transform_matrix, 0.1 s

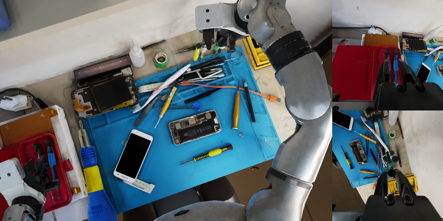R 354 -203 168, 6 26 -96, 96 -30 -2, 15. L 237 245 135, 72 -15 -67, -5 -99 16, 18. Camera 131 -5 867, 16 -6 -99, -32 -95 0
right matrix: 0.289 0.955 0.063 0.354 0.919 -0.296 0.260 -0.203 0.267 -0.017 -0.964 0.168; gripper: 0.015
left matrix: 0.689 -0.052 0.723 0.237 0.081 -0.986 -0.149 0.245 0.720 0.161 -0.675 0.135; gripper: 0.018

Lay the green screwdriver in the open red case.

right matrix: 0.290 0.955 0.069 0.344 0.922 -0.298 0.248 -0.204 0.257 -0.009 -0.966 0.179; gripper: 0.005
left matrix: 0.636 -0.131 0.760 0.235 0.043 -0.978 -0.205 0.230 0.770 0.163 -0.616 0.144; gripper: 0.017
